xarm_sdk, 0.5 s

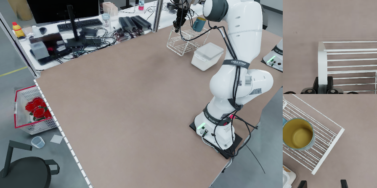R 524 -193 373, 25 17 -95, 57 -82 0, 49. L 629 142 199, 2 -1 -100, -1 -100 1, 12. Camera -51 1148 750, 46 -47 -75, -64 -76 8
right.set_servo_cartesian([524.3, -192.7, 372.8, 179.9, -17.3, 34.9])
right.set_gripper_position(470)
left.set_servo_cartesian([628.7, 142.5, 199.2, 179.6, -1.0, -0.3])
left.set_gripper_position(113)

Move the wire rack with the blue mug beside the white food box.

right.set_servo_cartesian([524.3, -192.8, 373.0, 179.9, -17.4, 34.9])
right.set_gripper_position(468)
left.set_servo_cartesian([636.7, 139.9, 160.8, 179.7, 0.1, 0.6])
left.set_gripper_position(0)
